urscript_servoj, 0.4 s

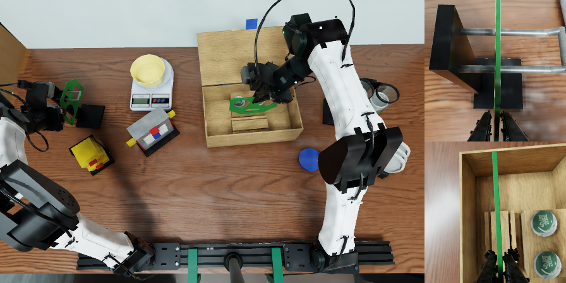R joints 13 130 132 -91 -35 -83, 412 -69 197, -9 57 -82, 99 9 -5, 3. L joints 41 112 88 -36 28 40, 406 508 142, 64 -5 -77, -9 -100 0, 6. Camera 64 34 799, 35 3 -94, 1 -100 -3
servoj([0.2233, 2.2723, 2.3101, -1.5821, -0.6082, -1.4498]) # right
rq_move(247) # right
servoj([0.7131, 1.9543, 1.5346, -0.6316, 0.4907, 0.6907]) # left
rq_move(239) # left

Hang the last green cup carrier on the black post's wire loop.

servoj([0.2142, 2.2199, 2.3047, -1.5899, -0.6032, -1.4500]) # right
rq_move(255) # right
servoj([0.7131, 1.9543, 1.5346, -0.6316, 0.4907, 0.6920]) # left
rq_move(213) # left
